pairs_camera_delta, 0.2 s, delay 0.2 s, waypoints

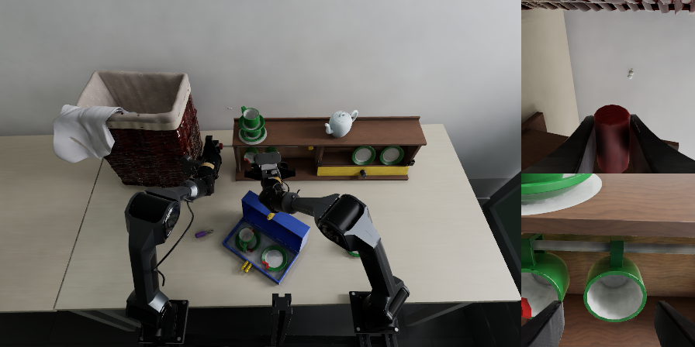R 30 -40 1067, 1 -53 85, 100 -2 -3, 65. L -157 -94 1085, 6 -62 78, -2 -78 -62, 23. Camera 998, -3 -55 -83

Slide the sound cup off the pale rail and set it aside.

R: position x=+3 y=-4 z=+0 rotation rx=+0.1 ry=+0.0 rz=+1.0 | L: position x=-12 y=+0 z=+0 rotation rx=+0.1 ry=-1.1 rz=-1.4 grip=-10
